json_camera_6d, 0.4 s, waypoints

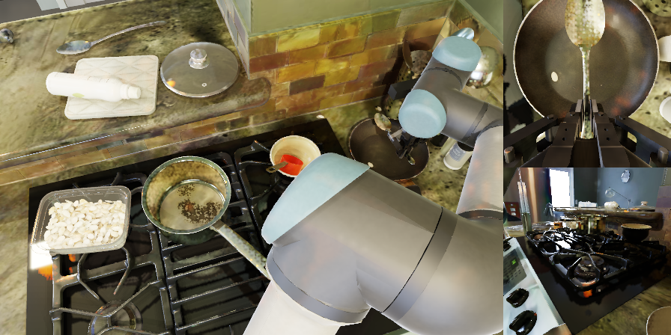R 366 -42 919, 0 56 83, 95 -26 17, 9. Camera 827, 0 -55 -83
{"arm": {"position": [0.366, -0.042, 0.919], "rotation": [-0.313, -0.787, 0.532, 0.950, -0.260, 0.175], "gripper": 0.009}}

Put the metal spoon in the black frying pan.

{"arm": {"position": [0.366, -0.032, 0.934], "rotation": [-0.313, -0.787, 0.531, 0.950, -0.259, 0.176], "gripper": 0.000}}
